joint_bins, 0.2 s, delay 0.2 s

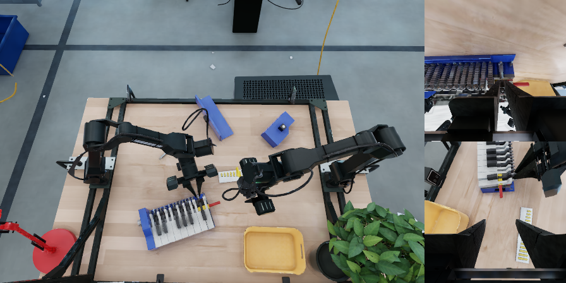R joints 12 88 65 -38 -3 -4, -83 -99 139, -14 46 -88, 96 28 -1, 54. L joints 9 113 67 -32 47 -105, -71 72 60, -70 -24 -67, 32 -95 1, 9. Camera -293 -2 1013, 42 2 -91, 1 -100 -2

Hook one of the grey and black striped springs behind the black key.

128 128 128 128 128 128 177 129 131 128 129 130 130 0
